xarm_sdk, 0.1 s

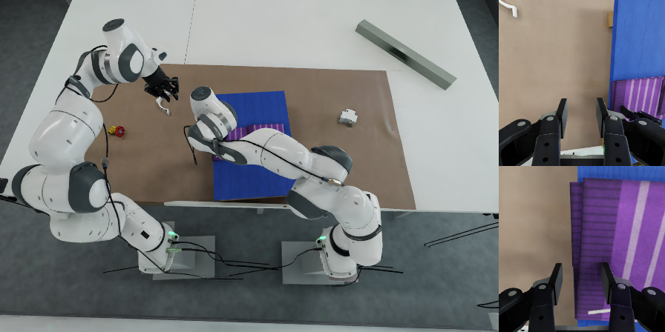R 375 160 117, 0 0 -100, 11 -99 0, 44. L 485 314 292, 0 -26 -97, 8 -96 26, 34. Camera -197 -1 1182, 40 0 -92, 2 -100 1
right.set_servo_cartesian([374.8, 159.8, 117.5, 179.9, 0.0, 6.2])
right.set_gripper_position(425)
left.set_servo_cartesian([484.7, 314.5, 291.7, 165.0, 1.1, 4.6])
left.set_gripper_position(326)

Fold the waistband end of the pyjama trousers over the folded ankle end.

right.set_servo_cartesian([376.9, 163.6, 114.3, 179.7, 0.2, 6.3])
right.set_gripper_position(429)
